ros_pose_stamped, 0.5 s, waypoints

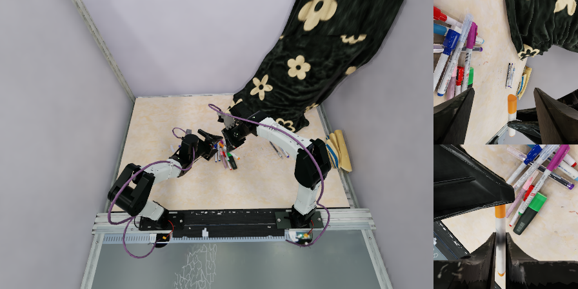R 298 -5 134, 10 55 -83, 66 -66 -36, 12. L 336 50 114, 73 -52 -43, 30 -32 90, 81. Camera -159 27 963, 50 2 -87, -1 -100 -3
right_pose: {position: {x: 0.2983, y: -0.0050, z: 0.1337}, orientation: {x: -0.898, y: -0.329, z: -0.146, w: 0.253}}
right_gripper: {position: 0.0121}
left_pose: {position: {x: 0.3357, y: 0.0495, z: 0.1144}, orientation: {x: 0.767, y: 0.357, z: 0.263, w: 0.463}}
left_gripper: {position: 0.0808}

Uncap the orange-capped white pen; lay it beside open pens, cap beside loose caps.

right_pose: {position: {x: 0.2947, y: -0.0031, z: 0.1335}, orientation: {x: -0.899, y: -0.317, z: -0.147, w: 0.262}}
right_gripper: {position: 0.0000}
left_pose: {position: {x: 0.3269, y: 0.0335, z: 0.1236}, orientation: {x: 0.745, y: 0.369, z: 0.276, w: 0.481}}
left_gripper: {position: 0.0624}
